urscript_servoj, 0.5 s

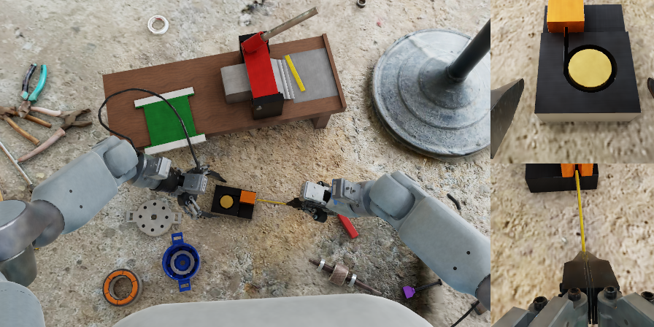R joints -52 51 -19 72 5 0 -39, 352 -114 34, 15 63 -76, 97 -22 1, 2. L joints 23 -64 58 -40 -23 -30 50, 375 51 28, -17 -73 -66, -97 23 0, 89. Camera 104 7 1197, 29 -2 -96, -5 -100 0
servoj([-0.9006, 0.8825, -0.3380, 1.2537, 0.0829, -0.0083, -0.6854]) # right
rq_move(251) # right
servoj([0.3999, -1.1216, 1.0080, -0.6904, -0.4013, -0.5156, 0.8716]) # left
rq_move(31) # left

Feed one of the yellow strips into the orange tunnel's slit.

rq_move(255) # right
servoj([0.4088, -1.1588, 1.0081, -0.6147, -0.4019, -0.5509, 0.8776]) # left
rq_move(29) # left
